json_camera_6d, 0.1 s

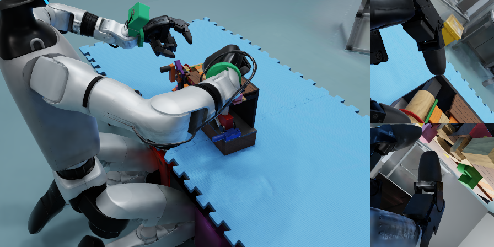R 112 -75 838, 58 40 71, -35 -66 66, 14, tips 7 75 124, 4 99 117, -42 46 51. L -11 -205 982, 67 69 -28, -74 64 -19, 51, tips -8 -58 130, -9 -117 125, -46 -48 60. Camera 655, 0 -79 -62
{"right": {"position": [0.112, -0.075, 0.838], "rotation": [-0.734, 0.634, 0.242, -0.351, -0.660, 0.664], "gripper": 0.014, "thumb": [0.007, 0.075, 0.124], "index": [0.004, 0.099, 0.117], "middle": [-0.042, 0.046, 0.051]}, "left": {"position": [-0.011, -0.205, 0.982], "rotation": [-0.048, -0.333, -0.942, -0.743, 0.642, -0.189], "gripper": 0.051, "thumb": [-0.008, -0.058, 0.130], "index": [-0.009, -0.117, 0.125], "middle": [-0.046, -0.048, 0.060]}}

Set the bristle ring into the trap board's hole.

{"right": {"position": [0.112, -0.075, 0.838], "rotation": [-0.733, 0.635, 0.242, -0.352, -0.659, 0.665], "gripper": 0.021, "thumb": [0.007, 0.076, 0.124], "index": [0.004, 0.099, 0.117], "middle": [-0.042, 0.046, 0.051]}, "left": {"position": [-0.027, -0.200, 1.011], "rotation": [-0.002, -0.276, -0.961, -0.757, 0.629, -0.179], "gripper": 0.048, "thumb": [-0.008, -0.057, 0.130], "index": [-0.009, -0.117, 0.125], "middle": [-0.046, -0.048, 0.060]}}
